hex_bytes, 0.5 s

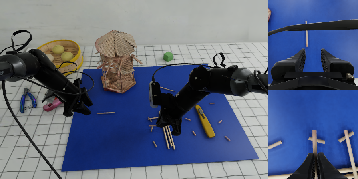R 86 491 281, -40 92 -3, -2 3 100, 2. L -163 471 332, 46 89 -2, 1 -3 -100, 30. Camera 535, 0 75 66, 100 0 0

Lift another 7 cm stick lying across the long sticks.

8008007F8800800800FFF800800800800800800B31
